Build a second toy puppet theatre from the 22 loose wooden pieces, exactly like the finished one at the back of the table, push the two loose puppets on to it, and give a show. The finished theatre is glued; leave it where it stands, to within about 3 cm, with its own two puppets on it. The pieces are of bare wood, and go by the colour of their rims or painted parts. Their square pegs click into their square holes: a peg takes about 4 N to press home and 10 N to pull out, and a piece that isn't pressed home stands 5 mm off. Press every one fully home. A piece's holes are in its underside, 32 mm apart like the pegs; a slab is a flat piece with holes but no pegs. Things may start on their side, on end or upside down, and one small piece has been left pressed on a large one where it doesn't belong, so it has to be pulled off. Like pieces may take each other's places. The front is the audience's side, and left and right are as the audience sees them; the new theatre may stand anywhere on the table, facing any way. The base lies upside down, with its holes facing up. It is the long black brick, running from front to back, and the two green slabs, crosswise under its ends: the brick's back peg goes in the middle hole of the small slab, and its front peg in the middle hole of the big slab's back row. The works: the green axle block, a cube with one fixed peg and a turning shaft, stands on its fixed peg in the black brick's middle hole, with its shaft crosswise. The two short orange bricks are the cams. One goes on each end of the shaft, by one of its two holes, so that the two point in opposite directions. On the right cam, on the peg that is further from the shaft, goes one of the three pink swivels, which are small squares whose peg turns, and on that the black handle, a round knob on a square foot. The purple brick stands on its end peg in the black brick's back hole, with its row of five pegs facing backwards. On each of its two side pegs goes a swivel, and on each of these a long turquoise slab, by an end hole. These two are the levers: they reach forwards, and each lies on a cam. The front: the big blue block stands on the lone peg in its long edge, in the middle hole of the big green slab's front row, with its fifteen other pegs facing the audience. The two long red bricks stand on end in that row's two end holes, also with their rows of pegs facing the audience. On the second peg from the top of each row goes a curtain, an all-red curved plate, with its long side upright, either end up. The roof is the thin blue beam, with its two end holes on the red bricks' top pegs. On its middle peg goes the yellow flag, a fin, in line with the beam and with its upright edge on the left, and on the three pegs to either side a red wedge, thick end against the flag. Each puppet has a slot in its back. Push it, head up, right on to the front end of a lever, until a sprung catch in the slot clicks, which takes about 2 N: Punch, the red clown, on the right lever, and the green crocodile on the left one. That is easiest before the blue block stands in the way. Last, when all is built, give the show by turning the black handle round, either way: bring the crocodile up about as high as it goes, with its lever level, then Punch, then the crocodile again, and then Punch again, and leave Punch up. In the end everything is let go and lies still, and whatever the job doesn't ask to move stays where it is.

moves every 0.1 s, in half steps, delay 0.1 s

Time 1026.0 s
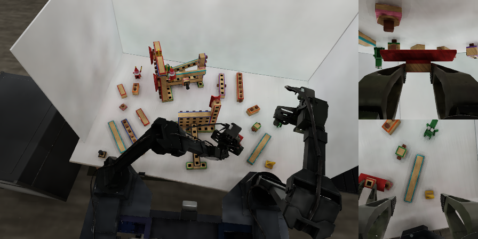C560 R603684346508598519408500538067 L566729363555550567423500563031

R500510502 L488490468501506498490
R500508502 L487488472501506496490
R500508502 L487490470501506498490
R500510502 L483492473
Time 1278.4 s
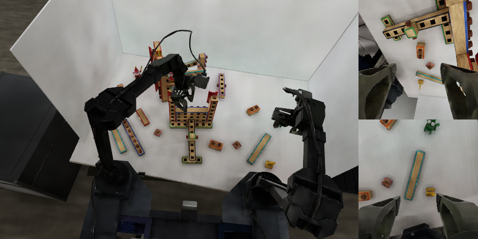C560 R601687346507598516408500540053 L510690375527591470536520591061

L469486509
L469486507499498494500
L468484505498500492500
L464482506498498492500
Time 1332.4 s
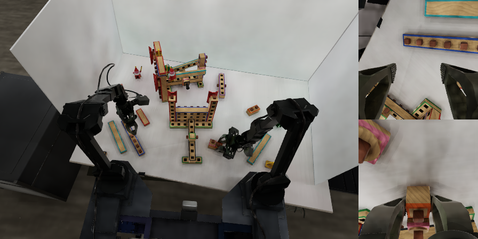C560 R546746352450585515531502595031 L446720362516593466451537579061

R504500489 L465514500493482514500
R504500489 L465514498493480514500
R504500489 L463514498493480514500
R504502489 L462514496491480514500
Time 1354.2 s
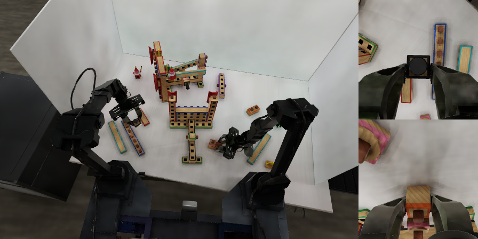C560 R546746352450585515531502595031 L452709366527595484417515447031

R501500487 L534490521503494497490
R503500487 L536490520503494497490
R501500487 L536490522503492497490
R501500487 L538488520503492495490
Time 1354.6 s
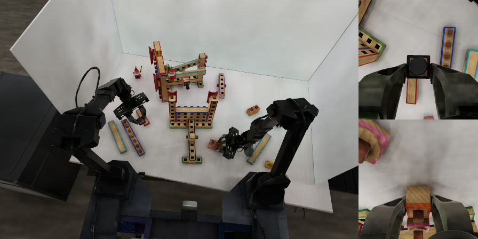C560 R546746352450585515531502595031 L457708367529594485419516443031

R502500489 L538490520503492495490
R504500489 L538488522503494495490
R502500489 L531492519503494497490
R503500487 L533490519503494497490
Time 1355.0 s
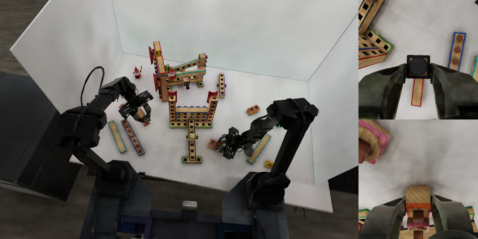C560 R546746352450585515531502595031 L463707369532594487423517438031

R503502487 L535488519503494495490
R501500487 L539488516503494495490
R501500487 L541488515503494495490
R502500489 L541488515503494495490
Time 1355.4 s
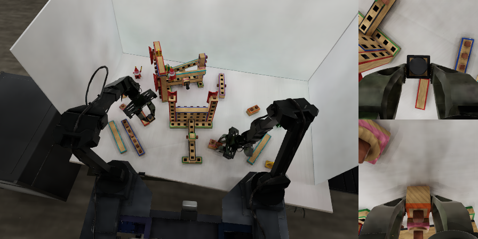C560 R546746352450585515531502595031 L468706370534593488426518435031

R502500489 L541488517503494495490
R502502489 L541488515501492496490
R503502487 L534488515501494496490
R503502487 L534488513501494496490
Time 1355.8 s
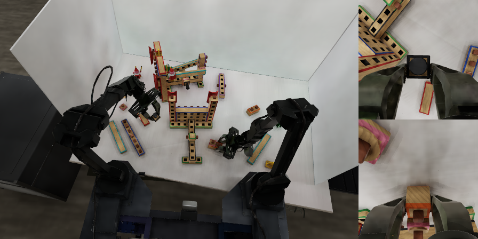C560 R546746352450585515531502595031 L473705370537592489430519431031

R501500487 L536488512501494496490
R503500487 L542486511501494494490
R502500489 L541486509501494494490
R501500487 L541486509501494494490
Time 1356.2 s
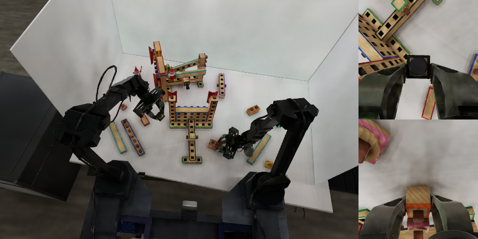C560 R546746352450585515531502595031 L478704371539591489434520427031

R504500489 L542484511503494493490
R503502487 L542484511503494495490
R502500491 L536486512501494496490
R504500489 L537486508501496496490
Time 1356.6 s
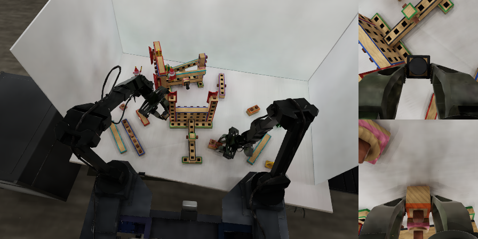C560 R546746352450585515531502595031 L484703370542590490438520424031

R502500489 L537486508501494494490
R502500489 L540486505501494494490
R501500487 L542486505499494494490
R504500489 L542484505499494494490
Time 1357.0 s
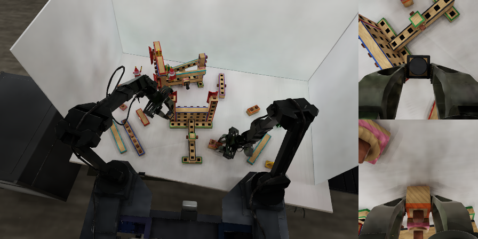C560 R546746352450585515531502595031 L489701370544589491442520421031

R503502485 L544484504499494494490
R502500489 L542484505501494494490
R504500489 L534486506501496494490
R504500489 L536488504501496494490
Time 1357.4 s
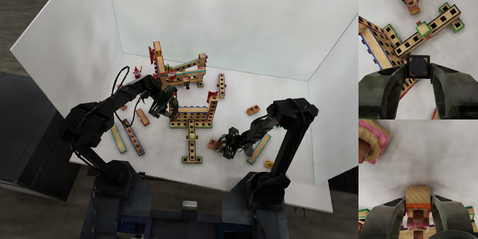C560 R546746352450585515531502595031 L495700369547588491447520418031

R503502487 L537486502499494494490
R501500487 L541484499499494494490
R504500489 L543484498498496492490
R501500487 L543484500498496492490
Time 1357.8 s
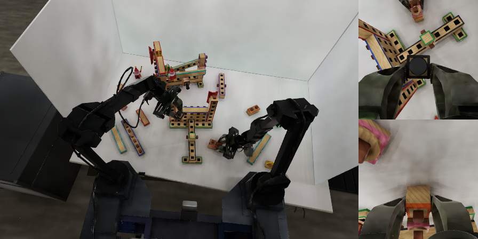C560 R546746352450585515531502595031 L500699368549586490450519415031

R503500487 L543482500498494492490
R502500489 L543484498499494494490
R501500487 L536484498499496494490
R503500487 L537486500499496494490
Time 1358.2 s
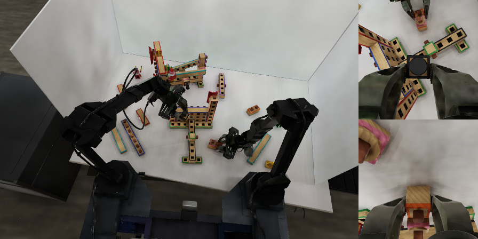C560 R546746352450585515531502595031 L506698367552585490455518413031

R503500487 L538488497498496492490
R502500489 L540488495496496493490
R502500489 L542486496496496493490
R503502487 L542486494496496493490
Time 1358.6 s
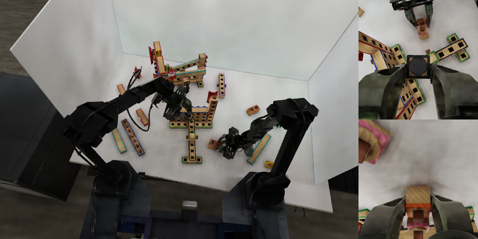C560 R546746352450585515532502595031 L511697365555583489458516411031

R504500489 L544484494498494492490
R504500489 L543486492496494493490
R501500487 L536488498499496494490
R504500489 L536488496499498494490
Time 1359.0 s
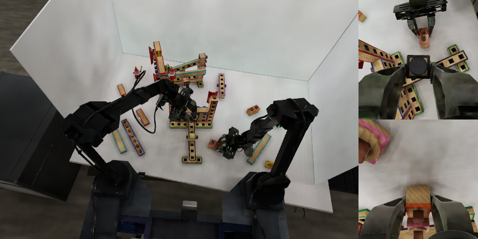C560 R546746352450585515532502595031 L516696363558581488462514409031

R502500489 L537488493499498494490
R502500489 L543486490498496492490
R501500487 L543488490496496493490
R502500489 L543488490496496491490
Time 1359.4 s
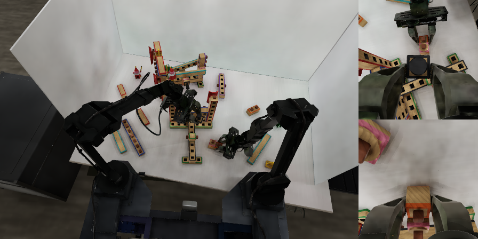C560 R546746352450585515532502595031 L521695361560579488464512407031

R502500489 L543488490496496491490
R504500489 L541488490496496491490
R503502487 L535490492496498493490
R502500489 L535498492499498494490
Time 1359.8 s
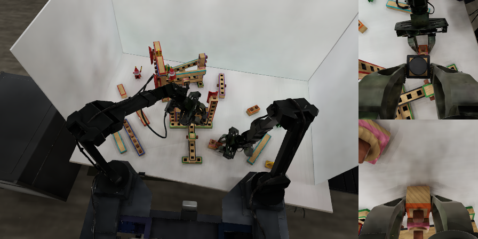C560 R546746352450585515532502595031 L526695358563577486467510406031

R503502487 L535502492499498494490
R501502487 L536506487499498494490
R502500489 L536510486497498495490
R504500489 L536512486496498493490
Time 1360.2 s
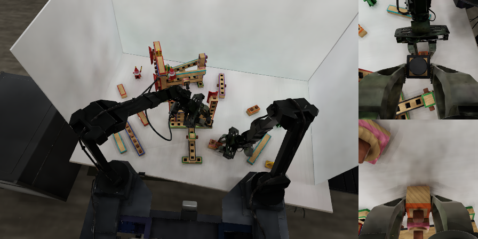C560 R546746352450585515532502595031 L531696357565575486469509405031

R502500491 L533516484497500495490
R501502487 L529516483499500494490
R504500489 L524510486
R504500489 L516518490
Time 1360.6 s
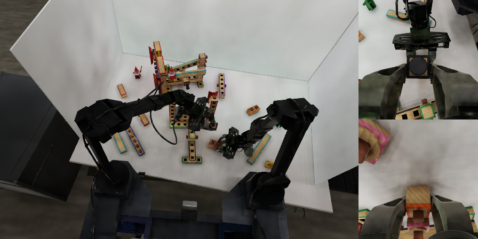C560 R546746352450585515532502595031 L536699354567573486471508405031

R503502485 L511524495501500498490
R503502487 L511530495504500499490
R501500487 L511532495
R503500487 L510534491504502499490
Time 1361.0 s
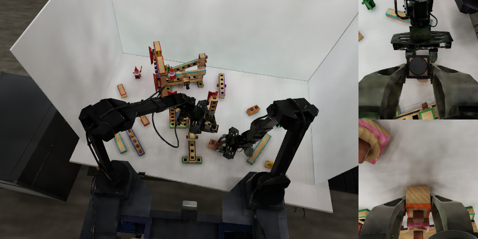C560 R546746352450585515532502595031 L537703354568572487472510405031

R502500489 L511532493
R502500489 L511532493504500499490
R503502487 L511524493
R504500489 L507526494504500499490
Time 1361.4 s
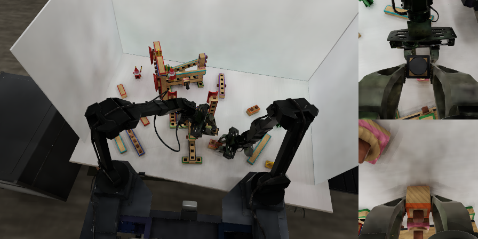C560 R546746352450585515532502595031 L538709354568572489472512405031

R501500487 L503528495
R502500489 L503532493504502501490
R503500487 L501530494505500503490
R502500489 L503528493
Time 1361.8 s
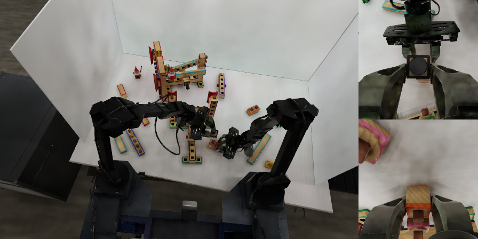C560 R546746352450585515532502595031 L538714353568573490472514405031

R504500489 L503524495
R504500489 L503522495502502501490
R501500487 L503520495
R504502489 L503516495504502501490
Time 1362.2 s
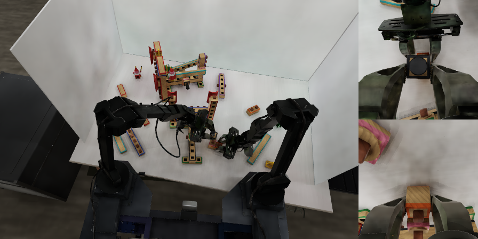C560 R546746352450585515532502595031 L538718353567574492472515405031

R503502487 L501516496
R504500489 L503510495
R502500491 L503510495
R504500489 L503512495
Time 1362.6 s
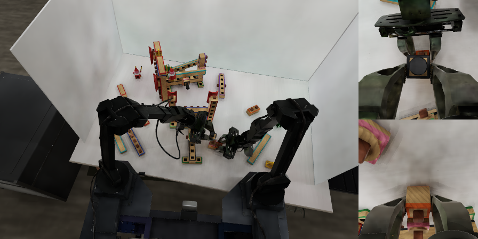C560 R546746352450585515532502595031 L538721353567574493472516405031

R503500487 L503512495
R503500487 L503512495
R502500489 L505510495
R502500489 L503510495
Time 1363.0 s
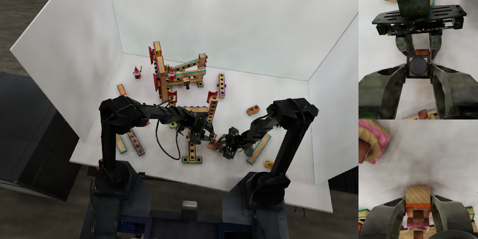C560 R546746352450585515532502595031 L538723353567574493472516405031

R502500489 L503512495502502501490
R504500489 L503512495
R502500489 L503512493
R501500487 L503512493
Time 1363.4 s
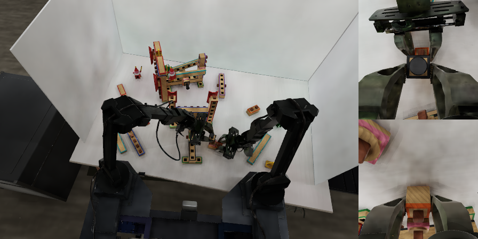C560 R546746352450585515532502595031 L538725353566575493472516405031

R502500489 L503514493
R504500491 L505510495
R502500491 L503506495
R502500491 L503502495
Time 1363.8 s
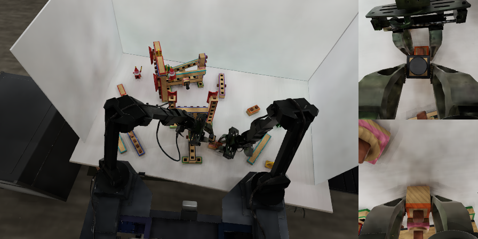C560 R546746352450585515532502595031 L538727353566575493472516405031

R503500487 L503504493
R501500487 L503502495
R502500489 L503500493
R503502487 L502500491
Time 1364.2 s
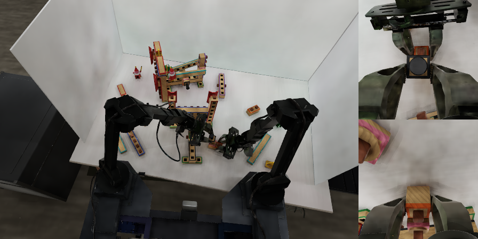C560 R546746352450585515532502595031 L538727353566575493472516405031

R502500489 L503500493
R502500489 L505500495
R503500485 L503500495
R504500489 L504498493
R502500489 L503500495
R501502487 L503500495
R503500487 L505498495
R504500489 L504500493
R501500487 L503500495
R501500487 L504500493
R503502487 L505498495
R501500487 L505498497
R504500489 L503498495
R503500487 L503500495
R502500489 L503500497
R502500489 L503500495
R504500489 L503500495
R501500487 L503498495
R502500489 L503498497
R502500489 L504504493502500501490
R502500489 L504504491503498503490
R503500487 L504508489501496506490
R504500489 L506506488501498506490
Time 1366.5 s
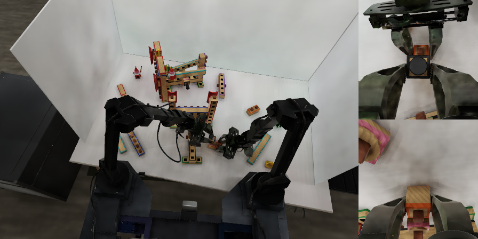C560 R546746352450585515532502595031 L538728353565576495473516405031

R503500487 L504506493503498505490
R504500489 L504508493503496505490
R502500489 L504508491501494506490
R502500489 L504506491501496504490
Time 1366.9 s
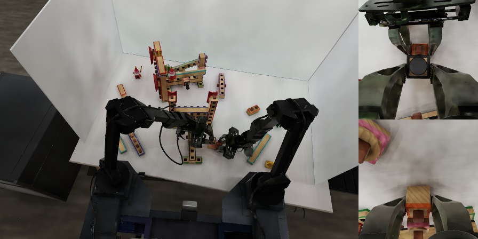C560 R546746352450585515532502595031 L538729352563578497476516404031

R504500491 L504506491
R503500487 L503504497
R501500487 L501510496
R501500487 L503508495
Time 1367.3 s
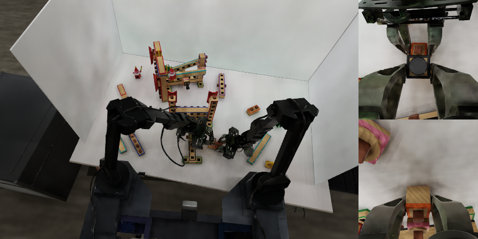C560 R546746352450585515532502595031 L538730352562579499478516404031

R501500487 L503508493
R502500489 L501508496
R502500489 L503508493
R502500489 L503510493
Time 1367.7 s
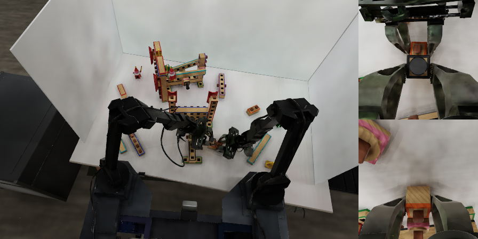C560 R546746352450585515532502595031 L538731352562579499478516404031

R504500489 L503508493
R504500489 L501508494
R503502485 L501506496
R502500489 L501508496
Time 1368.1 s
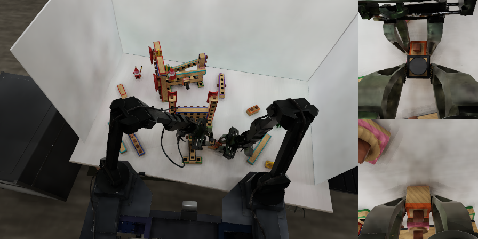C560 R546746352450585515532502595031 L538733352562579499478516404031

R502500489 L501510496
R501500487 L503506497
R501500487 L500500500
R503502485 L500500500500500500490
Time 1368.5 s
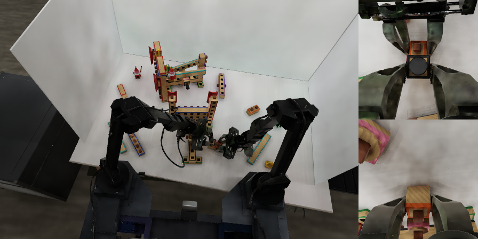C560 R546746352450585515532502595031 L538733352562578499478516404031

R503500487 L500500500
R504500489
R503500487 L497510495499502502490
R504500489 L492518492497502507490
R501500487 L490518494497502507490
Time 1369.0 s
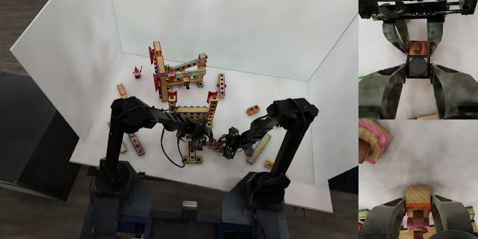C560 R546746352450585515532502595031 L538733352562579499478516404031

R501500487 L497516495499502504490
R502500489 L504512499
R502500489 L507506504500502502490
R501500487 L512504506
